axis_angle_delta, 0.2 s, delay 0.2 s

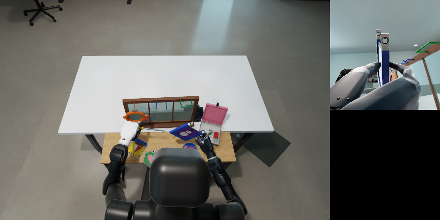R 426 -142 217, 20 69 69, 98 -16 -13, 13, tips 1 93 166, 1 131 179, -12 97 120, -32 101 120, -51 103 118. L 452 186 213, 51 -31 -80, 81 -15 57, 15, tips -13 112 155, -13 154 160, 5 116 106, 20 117 104, 41 119 104. Camera -81 41 1200, 56 1 -83, 3 -100 1

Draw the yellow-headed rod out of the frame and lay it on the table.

right position: 0.0 0.0 0.0; gripper: 0.0; thumb: 0.0 0.0 0.0; index: 0.0 -0.1 0.0
left position: 0.3 0.6 -4.4; rotation: -0.44 0.74 0.52 12.5; gripper: 0.0; middle: 0.0 0.0 0.0
